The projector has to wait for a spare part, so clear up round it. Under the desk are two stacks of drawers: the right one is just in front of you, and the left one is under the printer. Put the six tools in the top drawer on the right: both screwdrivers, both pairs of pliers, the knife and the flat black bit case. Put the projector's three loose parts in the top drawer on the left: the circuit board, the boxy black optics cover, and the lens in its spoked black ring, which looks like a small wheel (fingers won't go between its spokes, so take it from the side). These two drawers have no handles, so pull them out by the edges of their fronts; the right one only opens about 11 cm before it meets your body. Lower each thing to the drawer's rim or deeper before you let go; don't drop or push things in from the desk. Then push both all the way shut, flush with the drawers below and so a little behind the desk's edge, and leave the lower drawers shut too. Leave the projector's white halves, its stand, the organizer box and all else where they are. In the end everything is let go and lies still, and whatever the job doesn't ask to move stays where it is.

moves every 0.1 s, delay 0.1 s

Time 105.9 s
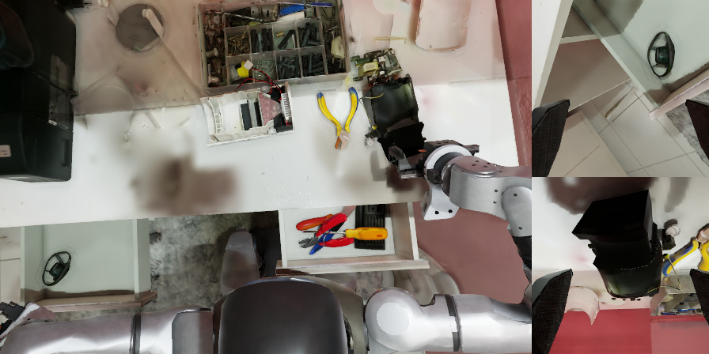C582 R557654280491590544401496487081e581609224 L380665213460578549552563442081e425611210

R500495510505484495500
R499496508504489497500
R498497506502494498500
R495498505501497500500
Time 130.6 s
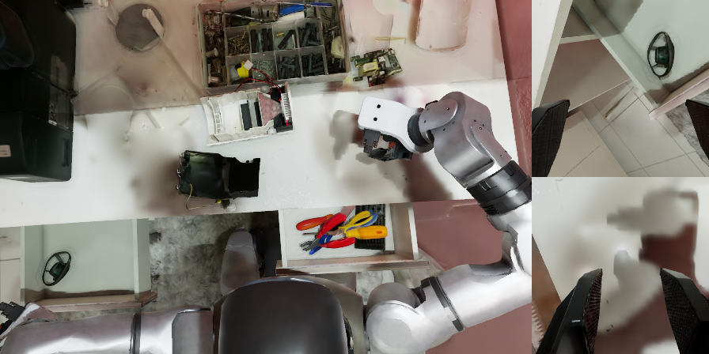C582 R540658285462592505533508594039e573607243 L380665213460578549552563442081e425611210

R502493534506518500500
R502494539506521500500
R503496538505523500500
R504497536505523500500
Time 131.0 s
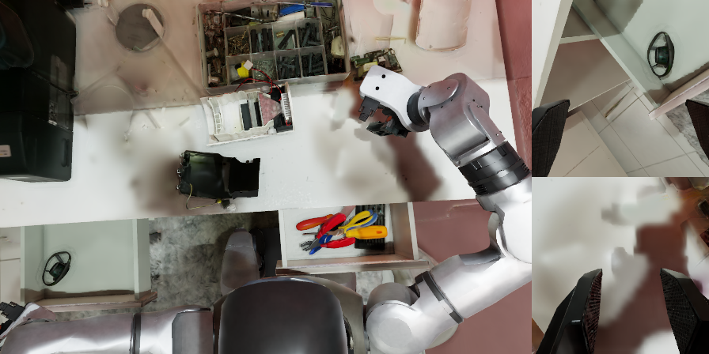C582 R541657297466592519554503584039e569608248 L380665213460578549552563442081e425611210

R504496534505523501500
R504496531505523501500
R504496528505523501500
R503496517503515501500
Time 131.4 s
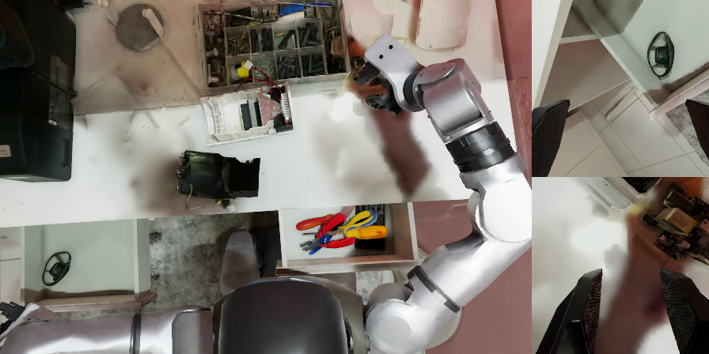C582 R542657307473591532575499566039e565609253 L380665213460578549552563442081e425611210

R503496515502515502500
R502497516503516501500
R501498514502514501500
R501497511502513502500
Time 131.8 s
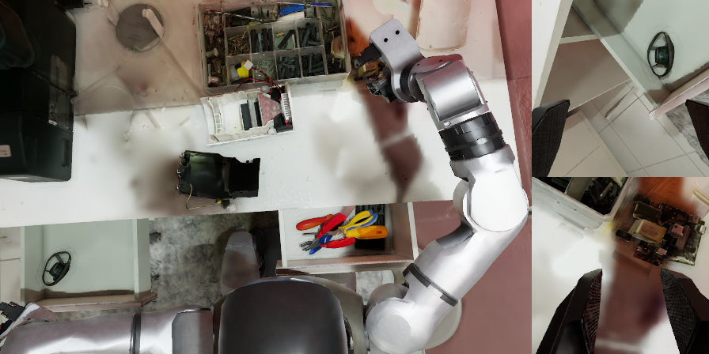C582 R543657312478590538586499552039e562610256 L380665213460578549552563442081e425611210

R502497511502513502500
R502497510502512502500
R501496508502509501500
R500497507502510501500
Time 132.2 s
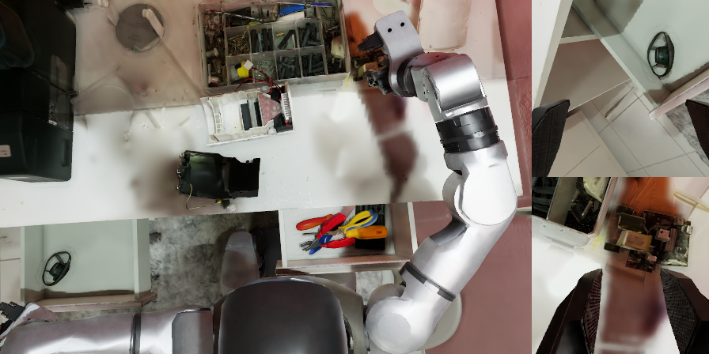C582 R544657315482589542592500539039e560612257 L380665213460578549552563442081e425611210

R501498508502512501500
R500498508502513502500
R499497506502510502500
R499497503502505502500
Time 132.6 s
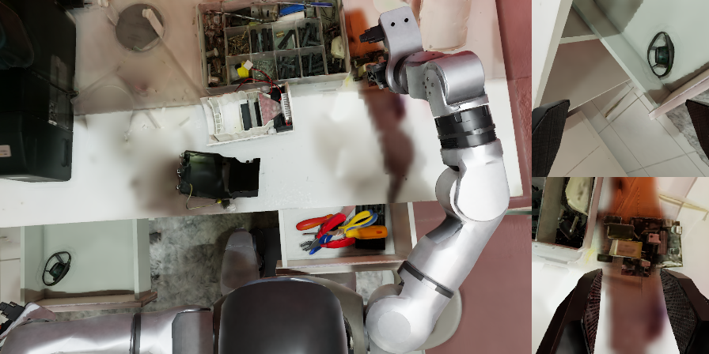C582 R545657318488588546597501524039e559613258 L380665213460578549552563442081e425611210

R498497502
R499496502
R500495502
R500496502
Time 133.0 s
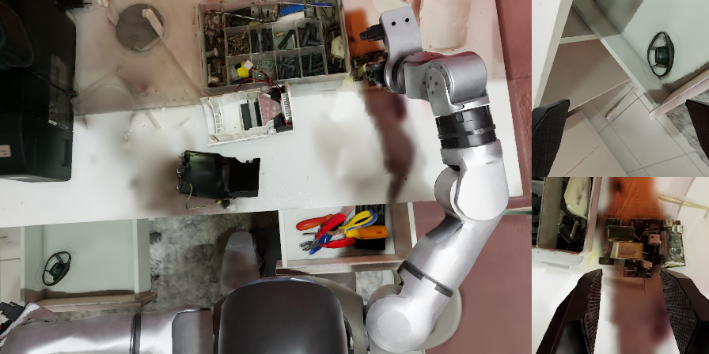C582 R544657318488588546597501524039e559613258 L380665213460578549552563442081e425611210

R500496502
R500496502
R501497501
R502499501
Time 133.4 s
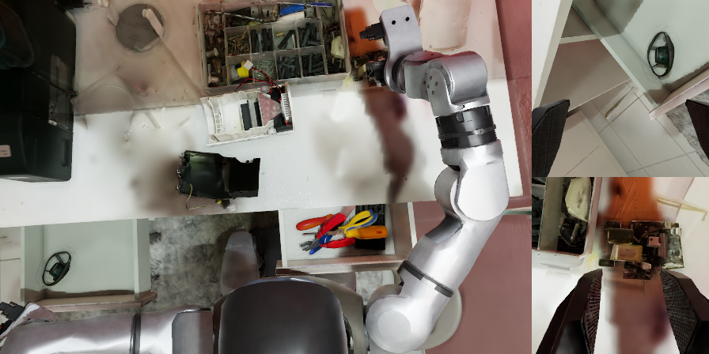C582 R544657318488587547597501524039e559613258 L380665213460578549552563442081e425611210

hold
hold
hold
hold
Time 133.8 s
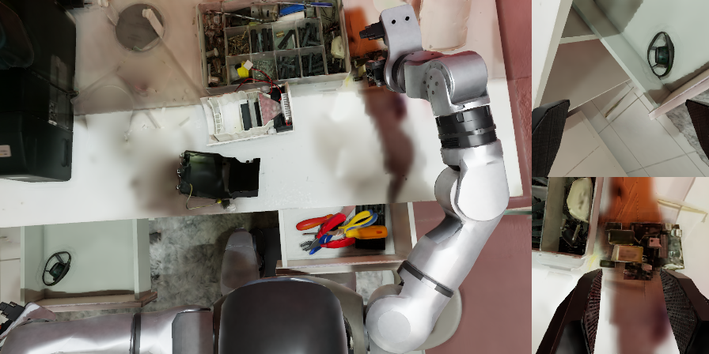C582 R544657318488587547597501524039e559614258 L380665213460578549552563442081e425611210

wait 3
R499514505501500500500
R498527510502501500500
R497532512503501500500
R493527509
R493522507
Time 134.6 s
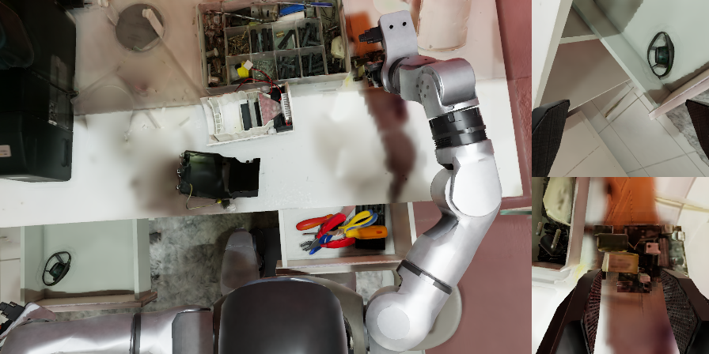C582 R545665321488586550598501522039e559618259 L380665213460578549552563442081e425611210

R494516504
R495512502
R497508500499499500461
R497507499499499500461
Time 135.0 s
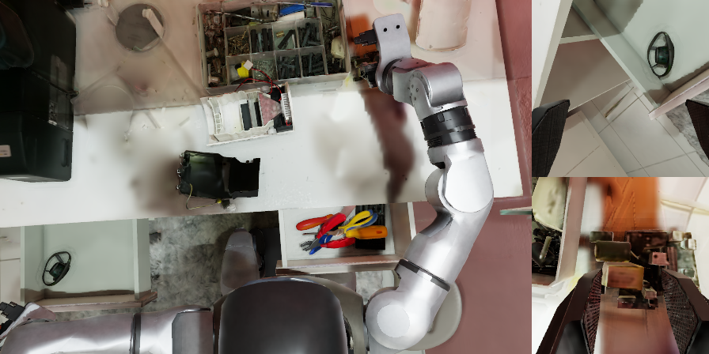C582 R544668323488585551598500522026e558620260 L380665213460578549552563442081e425611210

R497506498499499499475
R496506498499499499475
R497506498498499500475
R501501495
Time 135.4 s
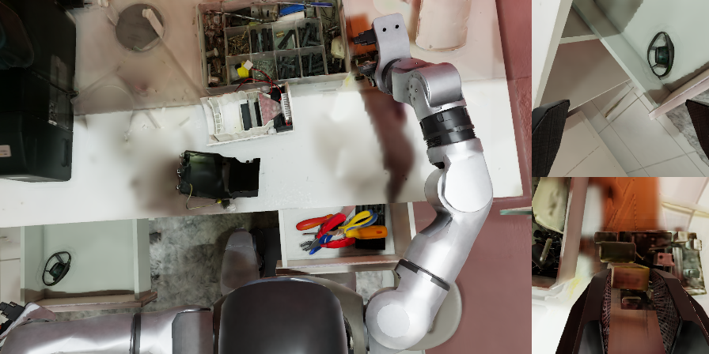C582 R544668323488585552597500522026e559620260 L380665213460578549552563442081e425611210

R506496492e506503497
R508481491498500499490e507495496
R512466493
R510471498
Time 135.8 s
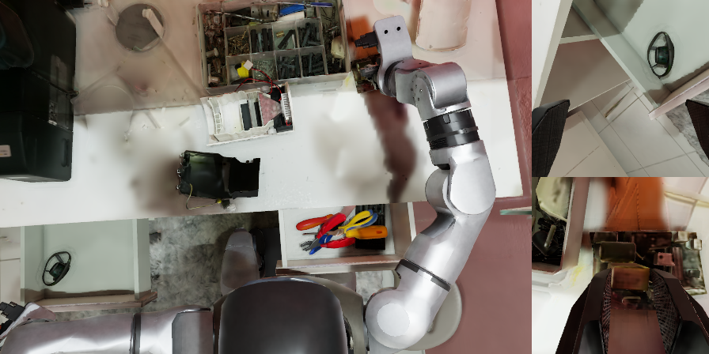C582 R545664320488587549597500524026e559620259 L380665213460578549552563442081e425611210

R506484500
R505495500
R504494501
R503494501
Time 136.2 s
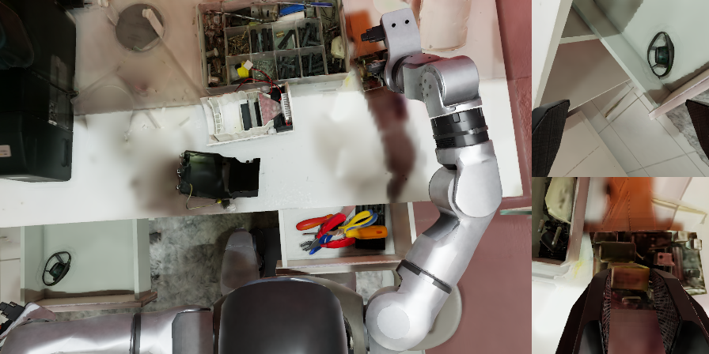C582 R546662320489587549597500523026e559617259 L380665213460578549552563442081e425611210

R504494501
R502495502
R500497501
hold
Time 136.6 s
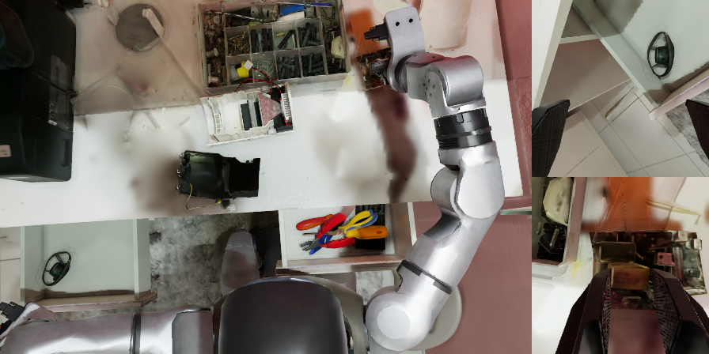C582 R547660320489586550597500522026e560617259 L380665213460578549552563442081e425611210

hold
hold
hold
R500499485497494500490
R499498469494488499490
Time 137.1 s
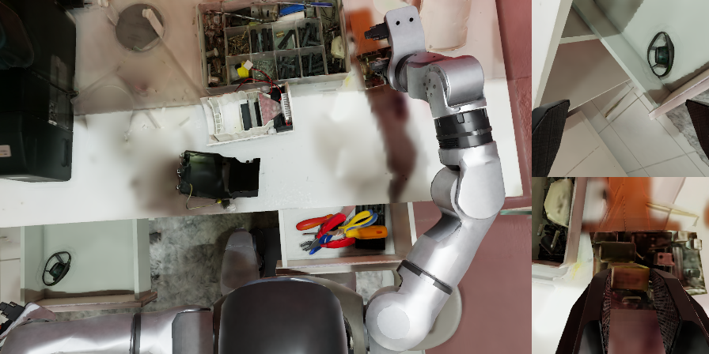C582 R547659319488586550597500524026e561617257 L380665213460578549552563442081e425611210

R498500469494488499490
R488502466493484500490
R485502464494482500490
R489502470495486500490
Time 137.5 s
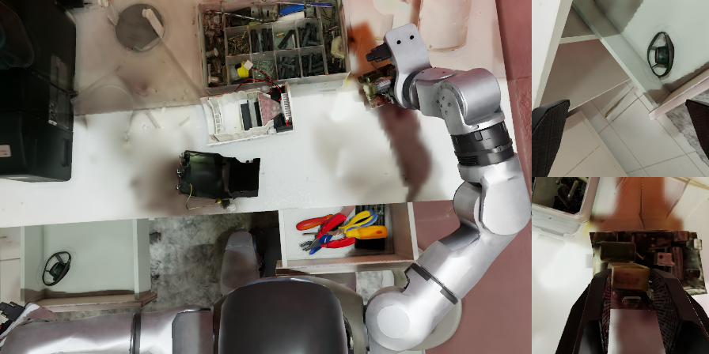C582 R546658308482589542592500540026e567615253 L380665213460578549552563442081e425611210

R484503470496485501490
R480502468497482501490
R484502474498486501490
R479503475499484501490
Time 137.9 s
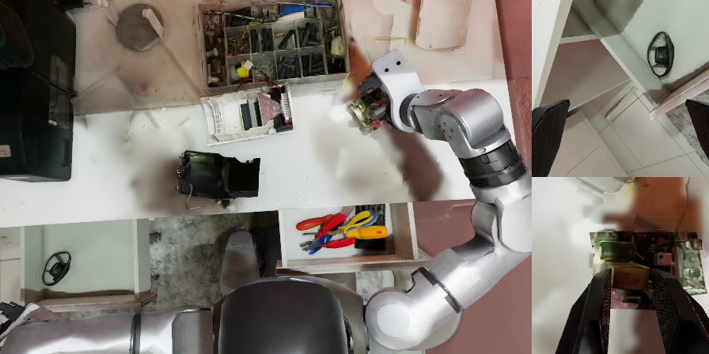C582 R541659297475591534582501558026e572615248 L380665213460578549552563442081e425611210

R475503473500483502490
R480502479500486502490
R477502479501485503490
R474503476502483504490
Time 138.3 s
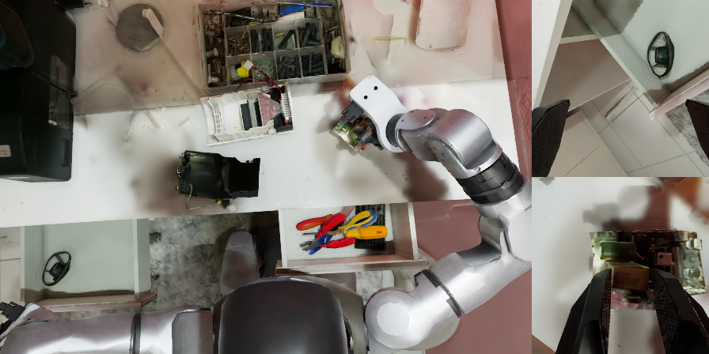C582 R534660290468590530572502570026e573615246 L380665213460578549552563442081e425611210

R480503481501487503490
R478501480501486503490
R476501478501483503490
R472501473502479503490
